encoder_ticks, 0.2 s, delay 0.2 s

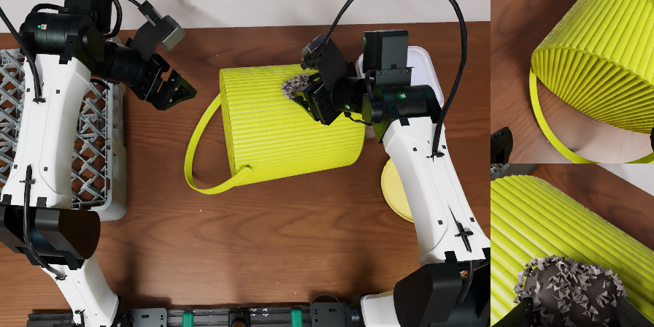R joints 5 95 84 -41 -33 -27, 421 -135 258, 48 58 -66, 70 -70 -10, 44. L joints -7 119 128 -81 38 34, 431 99 286, 19 -63 -75, -76 -58 29, 90. Camera 66 -15 885, 32 -1 -95, -3 -100 0
2103,3123,3007,1576,1673,1745,44,1972,3398,3505,1123,2480,2440,90

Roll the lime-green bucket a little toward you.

1989,3128,2995,1546,1669,1682,37,1972,3398,3505,1123,2480,2440,91
